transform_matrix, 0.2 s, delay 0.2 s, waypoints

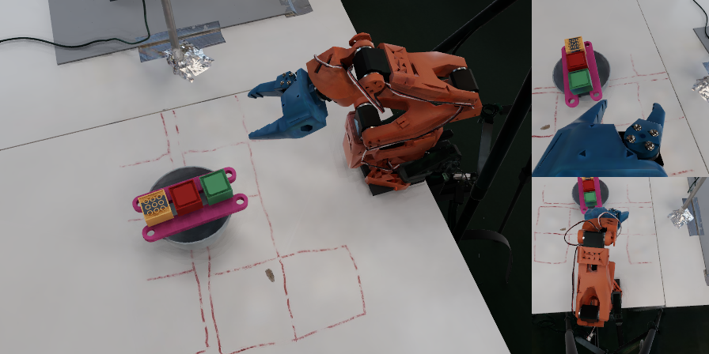R 167 -36 131, 77 -15 -63, -19 -98 0, 49. Camera 256 298 659, -13 -44 -89, -96 29 0
matrix: 0.615 -0.188 0.766 0.167 -0.115 -0.982 -0.148 -0.036 0.780 0.003 -0.626 0.131; gripper: 0.049

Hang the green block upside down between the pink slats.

done
